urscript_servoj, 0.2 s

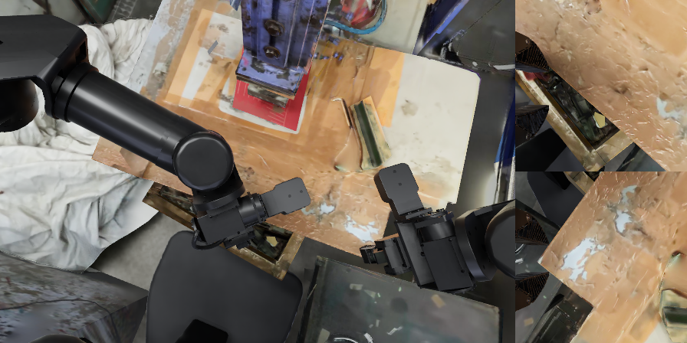R joints -95 -67 103 -118 -132 72 -46, 301 -266 63, -1 0 -100, 62 -79 -1, 31. L joints -85 23 -108 -113 148 41 69, 246 7 16, 0 0 -100, -73 -68 0, 39. Camera 227 -41 760, 18 6 -98, 36 -93 1
servoj([-1.6522, -1.1641, 1.8039, -2.0519, -2.3001, 1.2534, -0.8107]) # right
rq_move(179) # right
servoj([-1.4816, 0.3958, -1.8884, -1.9722, 2.5898, 0.7129, 1.2099]) # left
rq_move(161) # left

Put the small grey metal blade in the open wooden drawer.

rq_move(177) # right
servoj([-1.5076, 0.4658, -1.8762, -2.0271, 2.5978, 0.7074, 1.2206]) # left
rq_move(193) # left
